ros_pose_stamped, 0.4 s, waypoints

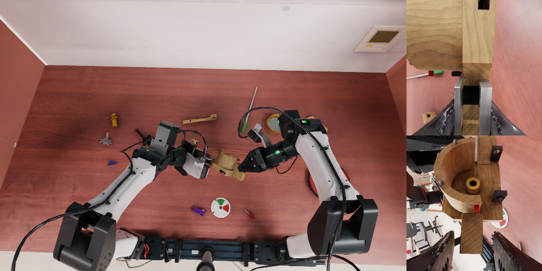R 248 -102 187, -22 73 -65, 31 -58 -75, 38. L 285 26 141, 15 -76 -64, -81 28 -52, 24. Camera 47 17 934, 38 2 -93, 4 -100 -1
right_pose: {position: {x: 0.2477, y: -0.1024, z: 0.1874}, orientation: {x: -0.889, y: -0.190, z: 0.034, w: 0.415}}
right_gripper: {position: 0.0376}
left_pose: {position: {x: 0.2845, y: 0.0262, z: 0.1405}, orientation: {x: 0.443, y: -0.789, z: 0.403, w: 0.135}}
left_gripper: {position: 0.0243}

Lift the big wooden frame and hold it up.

right_pose: {position: {x: 0.2451, y: -0.0904, z: 0.1811}, orientation: {x: -0.886, y: -0.187, z: 0.036, w: 0.422}}
right_gripper: {position: 0.0372}
left_pose: {position: {x: 0.2844, y: 0.0261, z: 0.1406}, orientation: {x: 0.444, y: -0.789, z: 0.403, w: 0.134}}
left_gripper: {position: 0.0000}
